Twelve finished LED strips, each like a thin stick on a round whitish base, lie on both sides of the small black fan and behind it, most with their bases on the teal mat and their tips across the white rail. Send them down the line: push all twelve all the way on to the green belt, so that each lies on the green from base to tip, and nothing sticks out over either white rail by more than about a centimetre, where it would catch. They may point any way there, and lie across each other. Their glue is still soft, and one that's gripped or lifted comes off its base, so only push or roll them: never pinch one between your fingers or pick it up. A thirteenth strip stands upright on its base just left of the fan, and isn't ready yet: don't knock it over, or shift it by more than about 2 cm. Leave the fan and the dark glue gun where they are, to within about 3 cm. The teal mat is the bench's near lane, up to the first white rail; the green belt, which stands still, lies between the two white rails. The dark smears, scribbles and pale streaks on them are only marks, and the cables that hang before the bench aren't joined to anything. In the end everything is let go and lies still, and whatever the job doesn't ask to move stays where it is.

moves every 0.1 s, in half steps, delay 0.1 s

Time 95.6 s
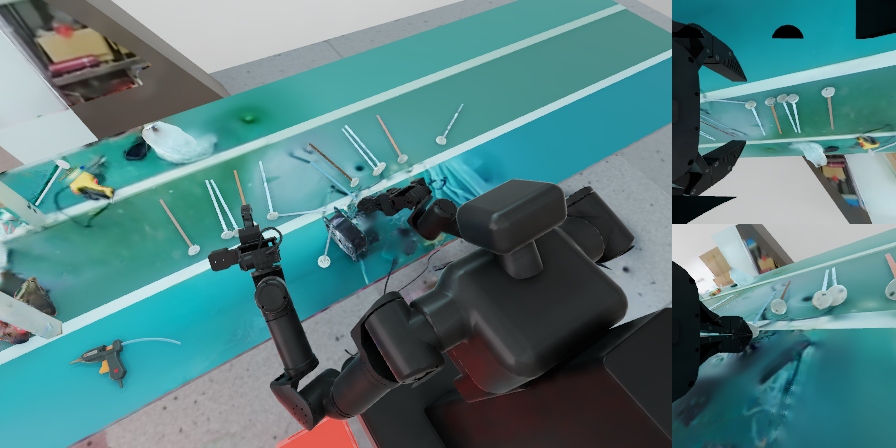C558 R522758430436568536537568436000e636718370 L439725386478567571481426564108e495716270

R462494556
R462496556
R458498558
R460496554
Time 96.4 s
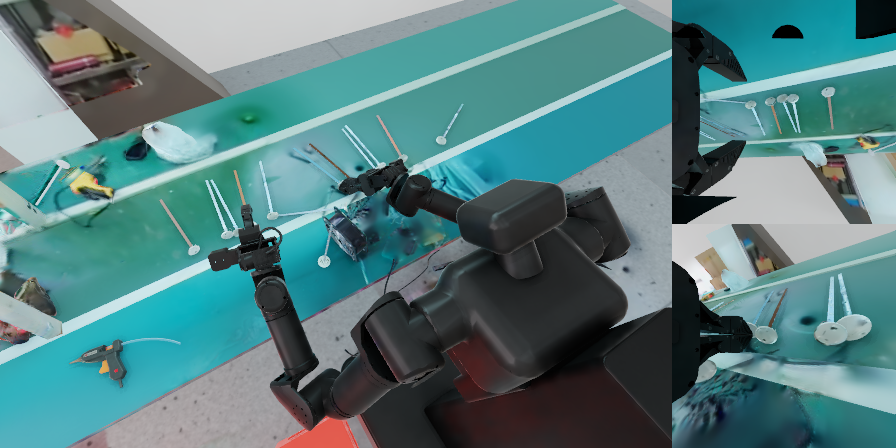C558 R506758451435567536536568436000e620711381 L439725386478567571481426564108e495716270

R513448434502494494500
R516440403502492496500
R520444399502492494500
R518442401502490494500
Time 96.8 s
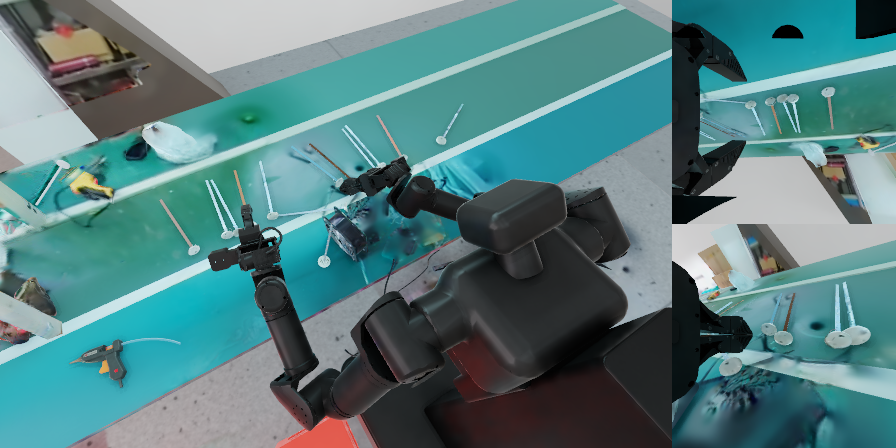C558 R509747436438570535541567438000e623711382 L439725386478567571481426564108e495716270

R518442401500490496500
R510466442
R501492480
R502504500
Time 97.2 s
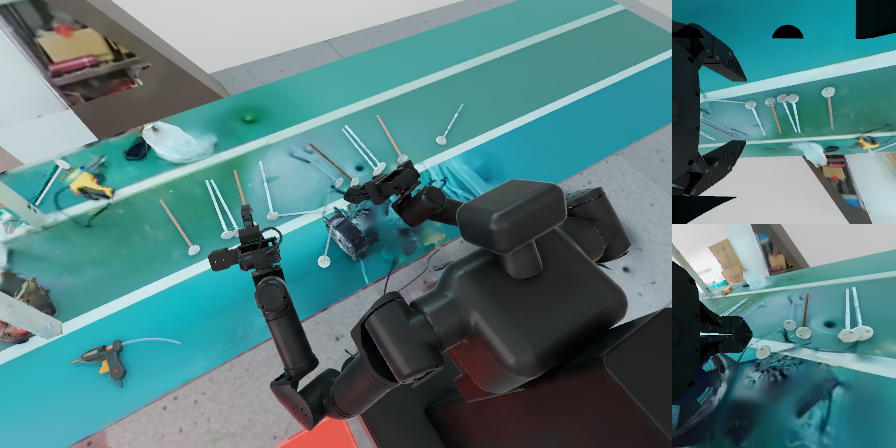C558 R511739424437571532545567440000e627712380 L439725386478567571481426564108e495716270

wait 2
R509522478
R516542461
R516556445
R516556447
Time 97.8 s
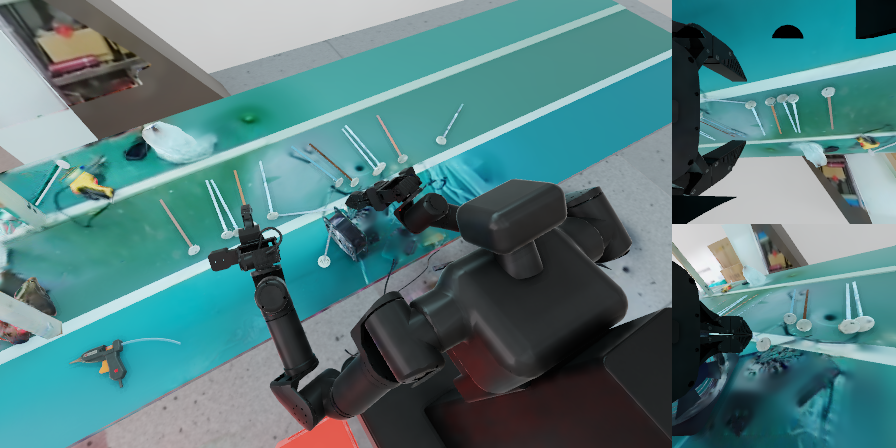C558 R514745418437571532545567440000e629714377 L439725386478567571481426564108e495716270

R507564470
R500572498
R485552531
R472528551
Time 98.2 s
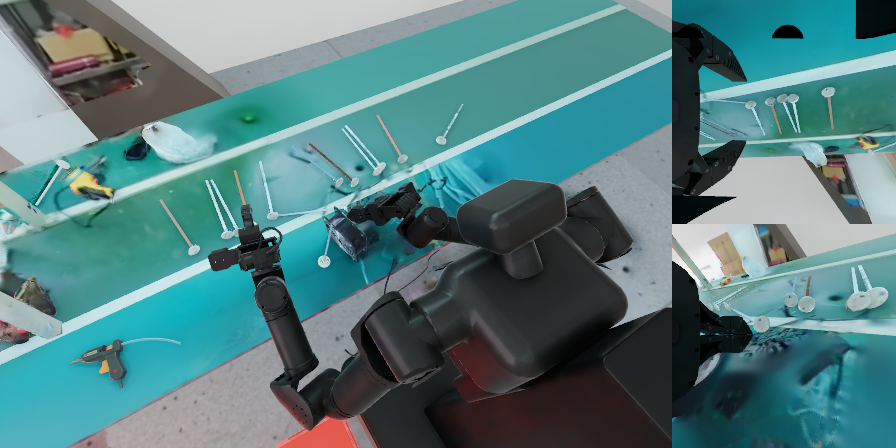C558 R514759416438572531546566440000e630716374 L439725386478567571481426564108e495716270

R461504566
R459498568
R468492553
R470492553
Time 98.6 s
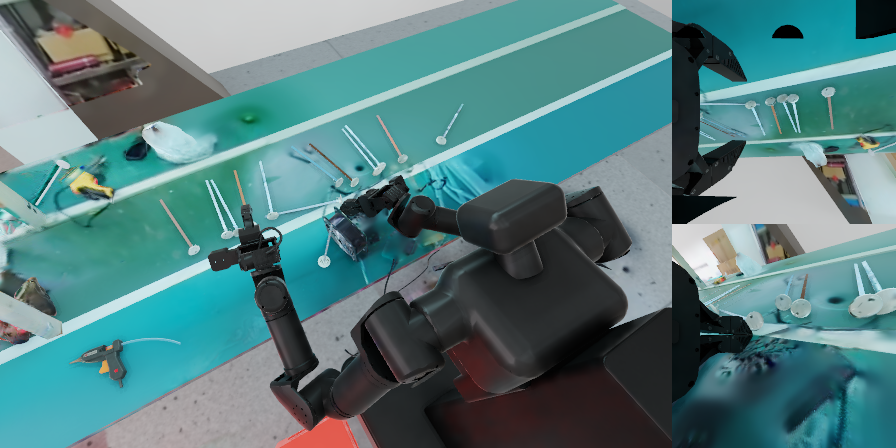C558 R507760428438572532545566440000e623713378 L439725386478567571481426564108e495716270

R464496559e462470536
R470494553e468470537
R470494553
R464498553
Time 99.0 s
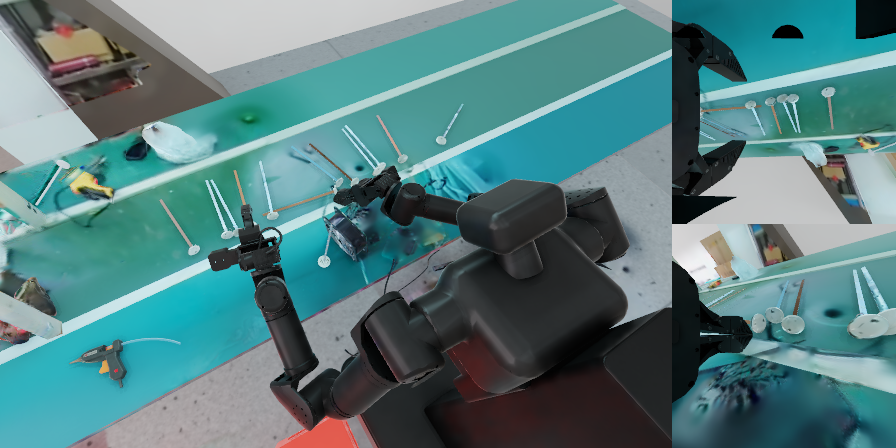C558 R501760438438572531545566440000e617708383 L439725386478567571481426564108e495716270

R468494549
R500456502
R524424457
R516446463e532504507
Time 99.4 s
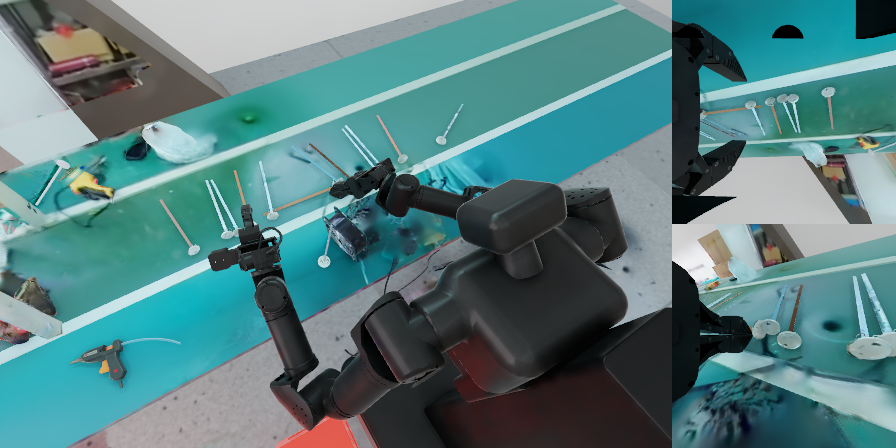C558 R501753440438572532545566440000e614706386 L439725386478567571481426564108e495716270

R501484484e512498508
hold
R498494502
R498496500
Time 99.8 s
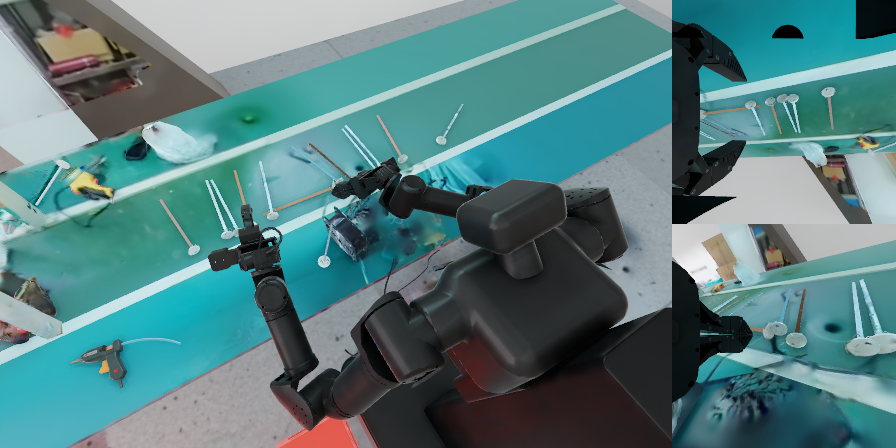C558 R501751438438571532545566440000e618706386 L439725386478567571481426564108e495716270

hold
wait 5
R528474489500500500540
R557446478500500500540
R569436475502500500540
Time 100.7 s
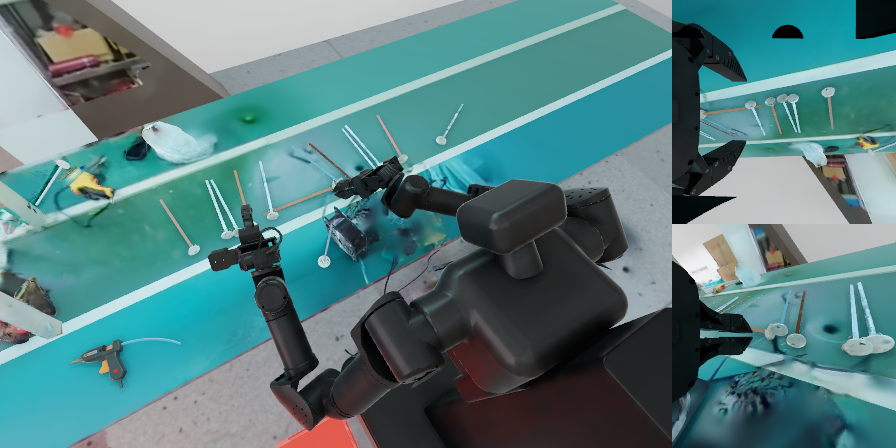C558 R506745436438572532545566440026e622706387 L439725386478567571481426564108e495716270

R569436475500500500540
R569436473500500502540
R569434475502500502540
R569436473500500500540
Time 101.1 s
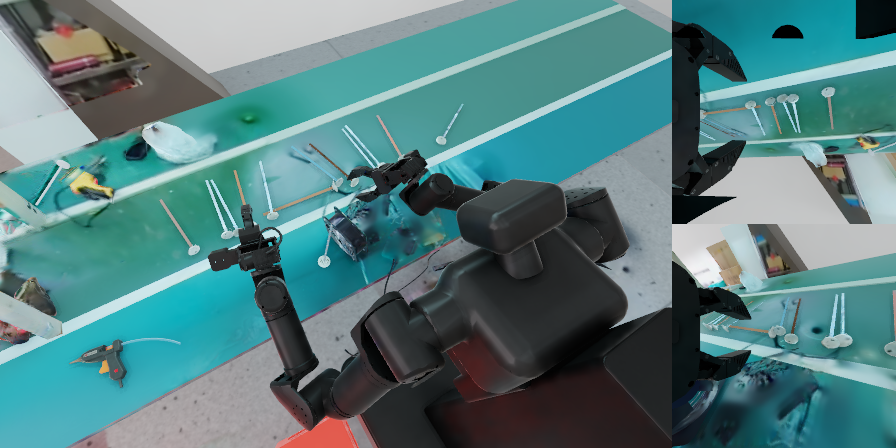C558 R520732430438571532545566441076e634706389 L439725386478567571481426564108e495716270

R567434475500500500532
R541458486500500502520
R512488497500500502509
R502504498
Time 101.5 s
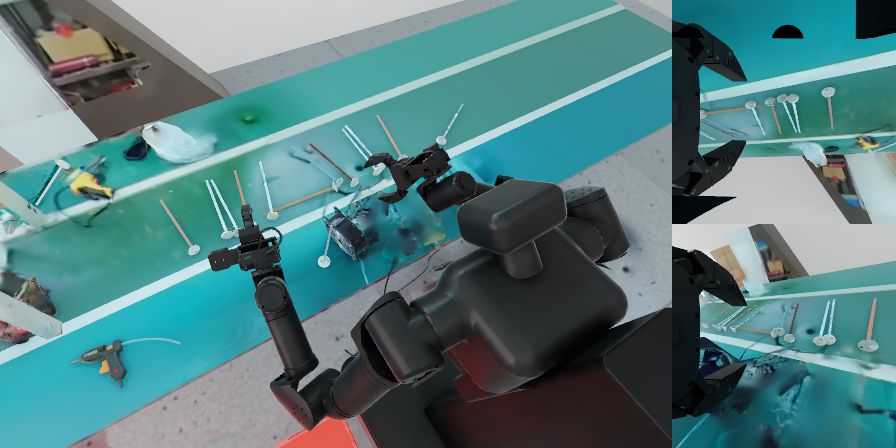C558 R529724427437571532545567440108e641704391 L439725386478567571481426564108e495716270

hold
hold
hold
hold
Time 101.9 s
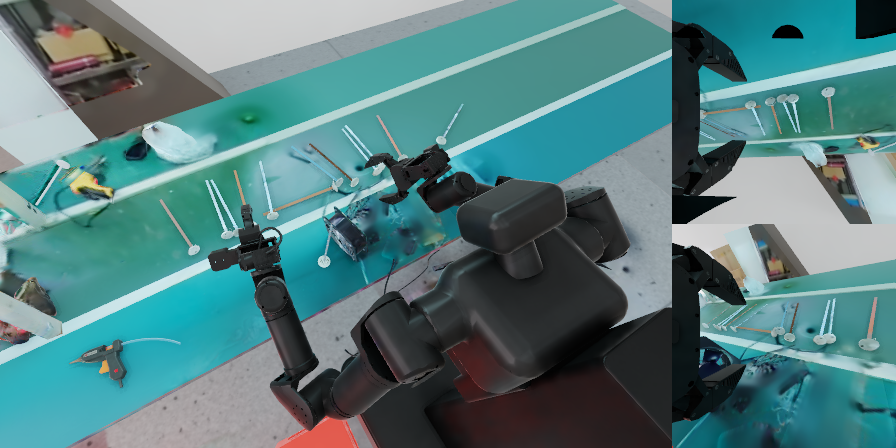C558 R529724427437571532545567440109e641705390 L439725386478567571481426564108e495716270

hold
hold
hold
hold
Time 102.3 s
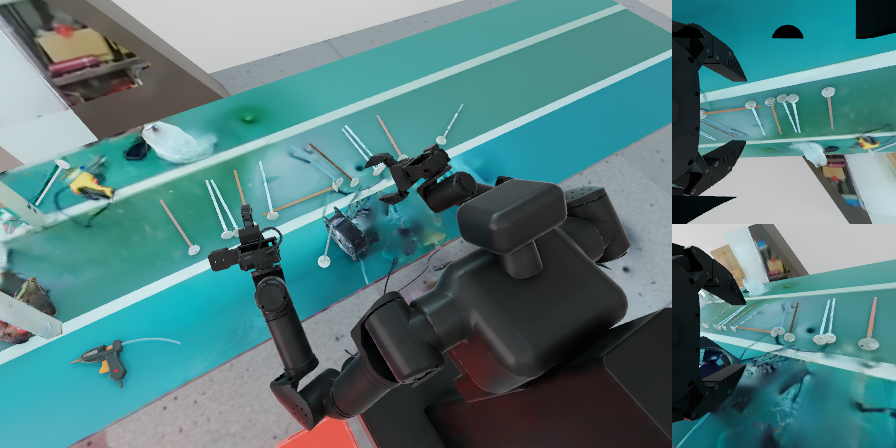C558 R529724427437571532545567440109e641705390 L439725386478567571481426564108e495716270

hold
hold
hold
hold
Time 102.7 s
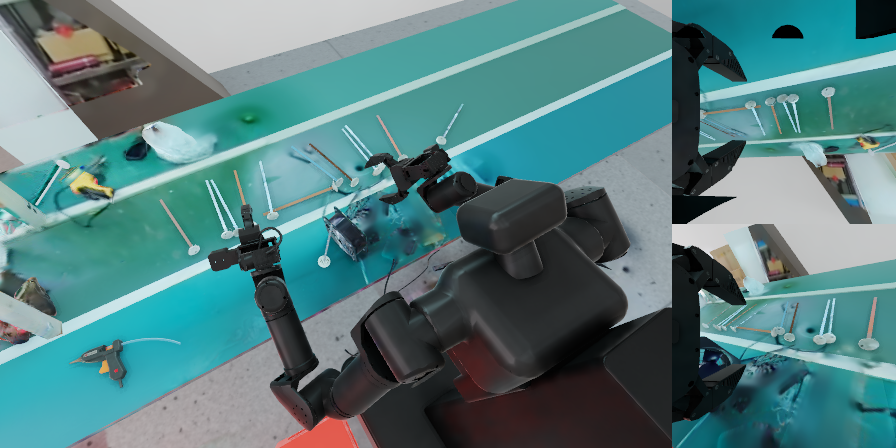C558 R529724427437571532545567440109e641705390 L439725386478567571481426564108e495716270

done
